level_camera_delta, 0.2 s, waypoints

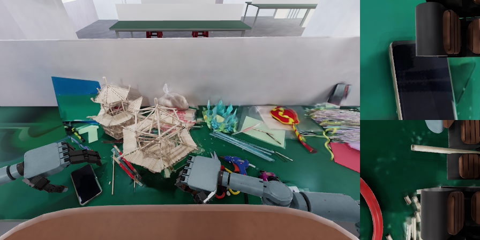R 40 568 204, 10 99 -10, 70 -14 -70, 6, tips -72 -83 97, -67 -95 101, -45 -106 100, -14 -82 62, 5 -92 54. L -394 536 252, -1 100 -3, 57 3 82, 119, tips -79 56 118, -106 188 105, -81 201 100, -12 82 61, 8 91 52. Base. Camera 600, 0 70 72, 100 0 0

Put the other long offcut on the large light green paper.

R537481502500500500501t500500500i500500500r500500500l500500499 L500500500501500500502t500500500i501499501m501499501r500500500l500500501 B500500500
